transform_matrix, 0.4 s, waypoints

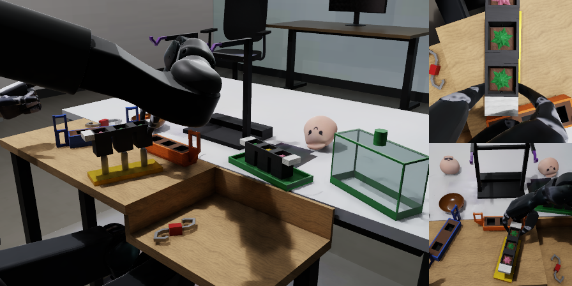R 419 -24 103, -33 8 -94, 28 96 -2, 35, tips -3 92 169, -5 145 185, -15 93 120, -33 96 122, -55 97 119. L 320 254 167, 38 -91 14, 84 40 36, 90, tips -3 89 162, -3 198 157, 8 104 106, 27 105 107, 46 109 110. Camera -155 -801 418, 67 66 -34, 70 -72 -1
right matrix: -0.904 0.277 -0.326 0.419 0.267 0.961 0.075 -0.024 0.334 -0.019 -0.943 0.103; gripper: 0.035; thumb: -0.003 0.092 0.169; index: -0.005 0.145 0.185; middle: -0.015 0.093 0.120; ring: -0.033 0.096 0.122; little: -0.055 0.097 0.119
left matrix: 0.390 0.839 0.379 0.320 0.017 0.405 -0.914 0.254 -0.921 0.363 0.144 0.167; gripper: 0.090; thumb: -0.003 0.089 0.162; index: -0.003 0.198 0.157; middle: 0.008 0.104 0.106; ring: 0.027 0.105 0.107; little: 0.046 0.109 0.110

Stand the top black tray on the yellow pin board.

right matrix: -0.898 0.276 -0.342 0.422 0.264 0.961 0.082 -0.022 0.351 -0.016 -0.936 0.099; gripper: 0.000; index: -0.004 0.145 0.185
